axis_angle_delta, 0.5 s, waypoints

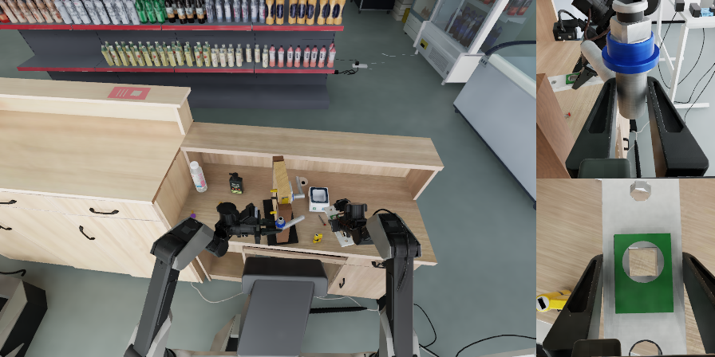R 487 -273 112, 68 18 -71, 25 -97 0, 52. L 349 -22 289, 3 -100 1, -100 -3 -3, 20. Camera -59 5 1013, 65 1 -76, 1 -100 0

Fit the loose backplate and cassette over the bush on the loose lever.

right position: -7.4 9.5 18.3; rotation: -0.02 -0.04 1.00 8.2; gripper: 1.1
left position: 0.0 0.0 0.0; rotation: -0.14 -0.86 0.50 0.1; gripper: 0.0
